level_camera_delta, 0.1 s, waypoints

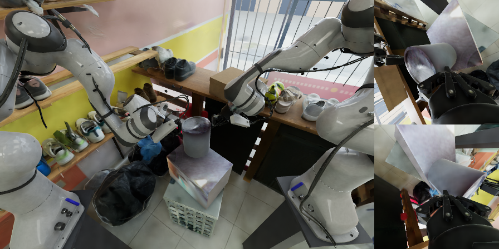R 126 638 655, -59 81 3, -77 -55 -34, 0. L -51 643 599, 57 80 17, -77 60 -23, 0. Camera 624, -2 69 73, 100 2 0

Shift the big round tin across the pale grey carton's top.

R453489502497493508501 L530476529502502489500
